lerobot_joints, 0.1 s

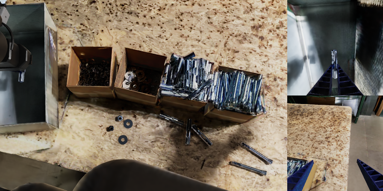R joints -17 -46 -27 -132 -59 91 -81, 437 -313 199, 78 23 -59, 26 -96 -2, 103. L joints -55 109 -58 -124 93 65 34, 289 377 78, 13 5 -99, 33 -94 0, 12. Camera 148 6 737, 24 7 -97, 29 -96 0
{"right_j1.pos": -17.5, "right_j2.pos": -45.7, "right_j3.pos": -27.4, "right_j4.pos": -132.2, "right_j5.pos": -59.5, "right_j6.pos": 90.6, "right_j7.pos": -81.0, "right_grip.pos": 100, "left_j1.pos": -54.9, "left_j2.pos": 109.4, "left_j3.pos": -58.2, "left_j4.pos": -124.4, "left_j5.pos": 93.4, "left_j6.pos": 65.1, "left_j7.pos": 33.8, "left_grip.pos": 11}

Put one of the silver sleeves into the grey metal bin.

{"right_j1.pos": -17.5, "right_j2.pos": -45.7, "right_j3.pos": -27.4, "right_j4.pos": -132.2, "right_j5.pos": -59.5, "right_j6.pos": 90.6, "right_j7.pos": -81.0, "right_grip.pos": 100, "left_j1.pos": -51.2, "left_j2.pos": 105.2, "left_j3.pos": -62.1, "left_j4.pos": -120.6, "left_j5.pos": 87.8, "left_j6.pos": 60.4, "left_j7.pos": 32.4, "left_grip.pos": 0}
